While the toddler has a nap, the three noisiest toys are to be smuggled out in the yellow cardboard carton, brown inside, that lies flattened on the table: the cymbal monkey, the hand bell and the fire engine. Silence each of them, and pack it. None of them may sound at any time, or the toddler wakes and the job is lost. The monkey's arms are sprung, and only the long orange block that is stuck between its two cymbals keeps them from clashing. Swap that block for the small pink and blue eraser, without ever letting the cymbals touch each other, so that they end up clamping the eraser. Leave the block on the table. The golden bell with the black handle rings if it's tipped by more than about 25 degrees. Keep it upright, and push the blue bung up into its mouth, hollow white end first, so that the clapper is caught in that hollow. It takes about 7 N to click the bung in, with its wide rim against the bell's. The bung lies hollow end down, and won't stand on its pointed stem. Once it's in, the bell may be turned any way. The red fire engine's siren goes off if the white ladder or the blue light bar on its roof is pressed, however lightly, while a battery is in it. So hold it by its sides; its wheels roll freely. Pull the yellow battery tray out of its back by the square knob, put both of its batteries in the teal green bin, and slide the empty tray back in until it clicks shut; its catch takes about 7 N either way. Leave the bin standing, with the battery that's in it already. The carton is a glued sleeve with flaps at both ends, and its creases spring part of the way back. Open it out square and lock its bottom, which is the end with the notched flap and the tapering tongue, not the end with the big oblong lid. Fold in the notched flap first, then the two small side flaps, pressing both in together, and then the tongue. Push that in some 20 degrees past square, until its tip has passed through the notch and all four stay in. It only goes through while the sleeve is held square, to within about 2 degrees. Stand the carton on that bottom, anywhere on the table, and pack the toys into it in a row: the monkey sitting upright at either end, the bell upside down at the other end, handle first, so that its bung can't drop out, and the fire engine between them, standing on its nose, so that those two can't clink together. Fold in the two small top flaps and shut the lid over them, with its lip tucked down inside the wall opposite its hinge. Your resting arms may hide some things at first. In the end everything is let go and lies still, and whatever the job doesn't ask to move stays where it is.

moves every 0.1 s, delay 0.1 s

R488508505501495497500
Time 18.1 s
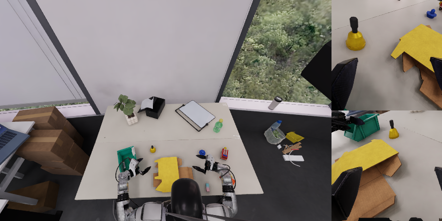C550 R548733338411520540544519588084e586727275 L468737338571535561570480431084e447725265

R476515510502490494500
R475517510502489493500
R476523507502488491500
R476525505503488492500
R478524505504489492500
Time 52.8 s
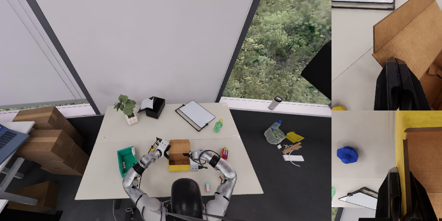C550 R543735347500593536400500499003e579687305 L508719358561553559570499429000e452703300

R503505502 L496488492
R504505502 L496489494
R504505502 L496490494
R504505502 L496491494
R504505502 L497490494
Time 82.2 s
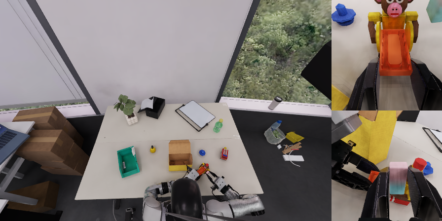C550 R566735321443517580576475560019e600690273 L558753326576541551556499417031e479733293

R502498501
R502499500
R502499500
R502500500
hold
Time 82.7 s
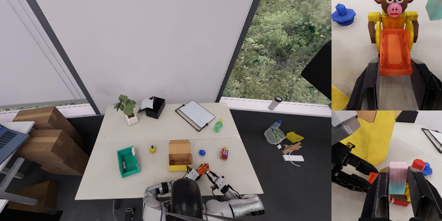C550 R566734321443516580577476559019e600690274 L558753326576541551556499417031e479733293

hold
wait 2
R495499508
R489498515
R485499518499501500490
R485502515
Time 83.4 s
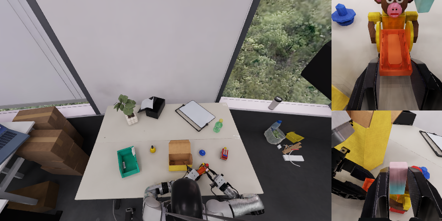C550 R565733325443514581577474558019e600690274 L558753326576541551556499417031e479733293

R490503510
R493505506
R494507504
R495510503
R496512502
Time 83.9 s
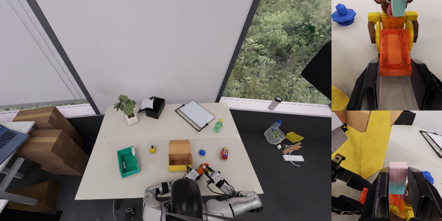C550 R562733329444514582578476558019e599691277 L558753326576541551556499417031e479733293

R499510501
R500511501
R500508501
R500506501
R498504501
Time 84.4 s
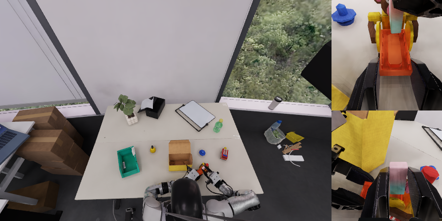C550 R562738329444517581578476558019e599694279 L558753326576541551556499417031e479733293

R498505501
R498504501
R498501500
R497499500
R497499500
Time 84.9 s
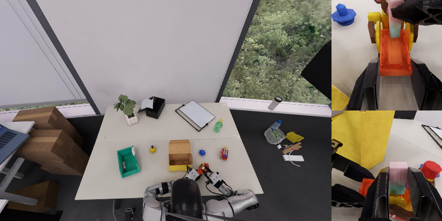C550 R562740329445517582578476557019e599696280 L558753326576541551556499417031e479733293

R497499500
R497499500
R498499499
hold
hold
hold
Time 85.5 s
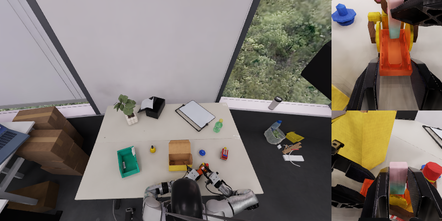C550 R561740329444516581578476558019e599696280 L558753326576541551556499417031e479733293

hold
L497500498
L494500495
L492499493
L491499492
L490499491
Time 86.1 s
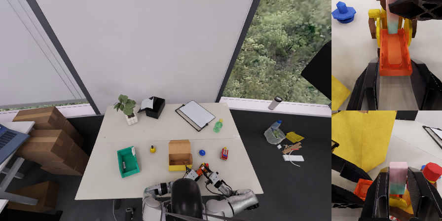C550 R561740329444516581578476558019e599696280 L556753324576541551556499417031e477733292

L489499491
L487499490
L486498489
L487499489
L489497490
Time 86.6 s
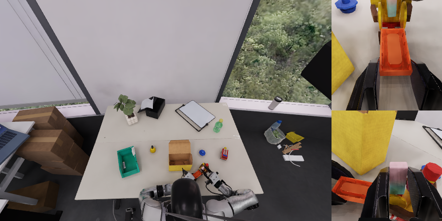C550 R561740329444516581578476558019e599696280 L550754320575543550556499417031e472734290

L497491495502500496490
L498494497502500496490
L499497498502500497490
L499496498502500497490
L501497499502500497490
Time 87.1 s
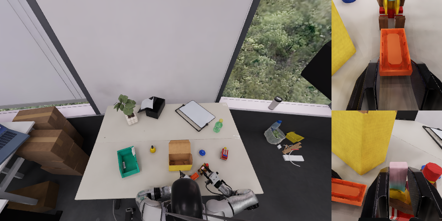C550 R561740329444516581578476558019e599696280 L546757317574545550556500417031e467734287

L501498500502500496490
L501499501502500497490
L501500501502500497490
L501501501
L501499501501500497516
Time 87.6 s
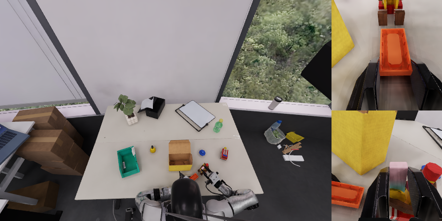C550 R561740329444516581578476558019e599696280 L545758317575543551556500417031e467734286

L501499501501500499516
L501499500500500499513
hold
hold
hold
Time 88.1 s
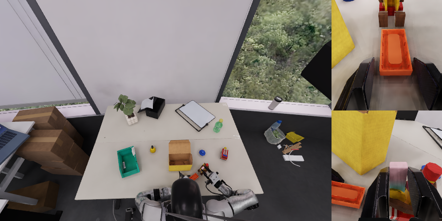C550 R561740329444516581578476558019e599696280 L545758317575542551556499417045e467734286

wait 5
R500500500500501500507 L500487500
L500474500
R500500500500501500514 L497468500508503499500
R500500501500500501511 L493471502516506498500
R503499495500500501506 L490478501521508498500
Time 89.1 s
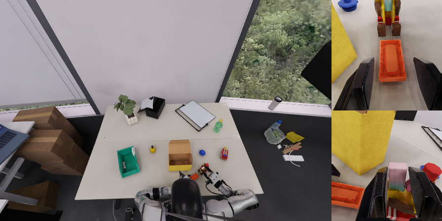C550 R561739329445516582578475557027e599695279 L545752316576541551554503416045e465732287

R507498489 L492478500523509497500
R510496486 L491480499523509498500
R509495485 L490482499523509498500
R503488500494500494500 L489483498523510499500
R497481513488501489500 L487485498523510500500
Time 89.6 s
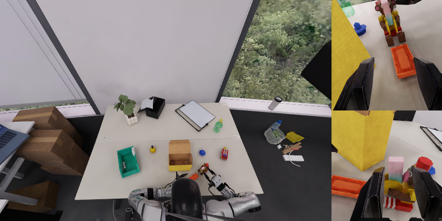C550 R564737325444516582577474558030e599693276 L539747317583524550543529415045e457727286

R497487518481504488500 L486487497523509500496
R496506510474504490500 L487487497523510500500
R497511508473502490500 L486488497523510501500
R498507509475501490500 L484489497522510502500
R501505507476500490500 L484488497522510501500
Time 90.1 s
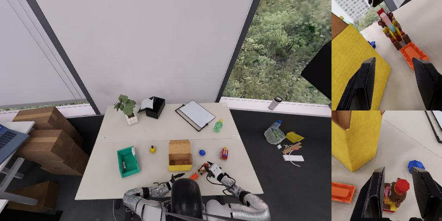C550 R565731333453544576575475561030e599680266 L532744316589511544531557424042e451722285

R502503506477501490500 L483488497522510501500
R504502505478502490500 L483487498523510501500
R505501504479502490500 L482487499523510502500
R507501504480502489500 L481487499523510502495
R508500504480503489500 L480488500522510502495
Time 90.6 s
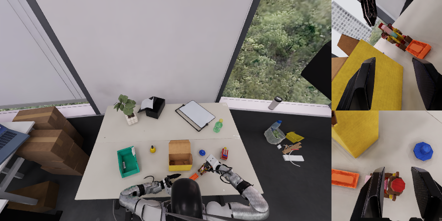C550 R566731335461572557573486567030e598678270 L525740314595501532518579442041e447717285

R508499503480504489500 L479488500522510502500
R508498502481505489500 L479488501521510503500
R507497501482505489500e487496531 L478487501521511504500
R506497500482505489500e485497531 L478487502521511504500
R504495501484505490500 L479487503520510503500
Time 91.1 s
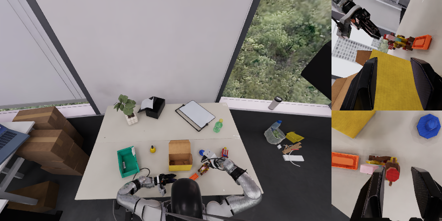C550 R569733335478592532574495567030e594675283 L516737313599498515507594467038e445711286

R503493502487504491500 L482489503517508503500
R503495501490504493500 L484490504514507503500
R503496501495503495500 L489492504509504501500
R504497501496503496500 L491492505507503501500
R501497501496502496500 L491491506507502501500
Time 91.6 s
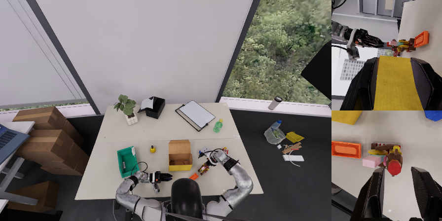C550 R569732334488598515576499564030e588673292 L510735313600500502501599486038e445708288

R500497502495502495500 L490490506508502501500
R501497502495502495500 L490490506509503501500
R502497502495502495500 L490490506509503501500
R502496502497502496500 L491492506507502501500
R501496503499502497500 L493493506505500500500
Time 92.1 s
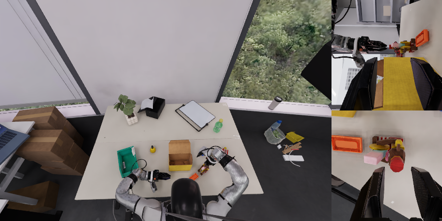C550 R569733333494600506577501563030e585673296 L507733313600501496498600495038e444706288

R501496504e495494501 L496493506503499500500
R500496504e496494500 L497493506
R498497503 L498493506
R498498503 L498493506
R498498503 L499494504
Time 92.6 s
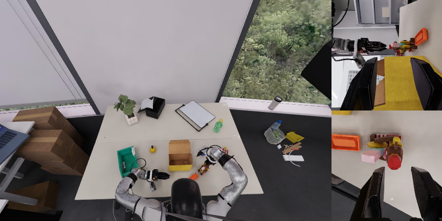C550 R570732333496600504578500562030e583671297 L506732314600503495497600499038e444706288

R499498502 L499496503
R499498501 L500497502
hold
hold
hold
